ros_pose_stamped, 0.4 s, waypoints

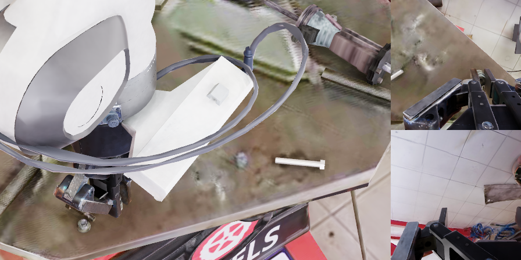R 351 -437 -99, 49 1 -87, 0 100 1, 88. L 380 369 38, -3 -1 -100, -100 0 3, 14. Camera 13 55 810, 50 31 -81, 53 -85 1
right_pose: {position: {x: 0.3509, y: -0.4372, z: -0.0993}, orientation: {x: -0.002, y: 0.967, z: 0.004, w: 0.254}}
right_gripper: {position: 0.0876}
left_pose: {position: {x: 0.3795, y: 0.3689, z: 0.0384}, orientation: {x: 0.707, y: -0.707, z: -0.006, w: 0.013}}
left_gripper: {position: 0.0138}

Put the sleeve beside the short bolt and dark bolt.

left_pose: {position: {x: 0.3720, y: 0.3690, z: 0.0205}, orientation: {x: 0.720, y: -0.694, z: 0.002, w: 0.000}}
left_gripper: {position: 0.0000}
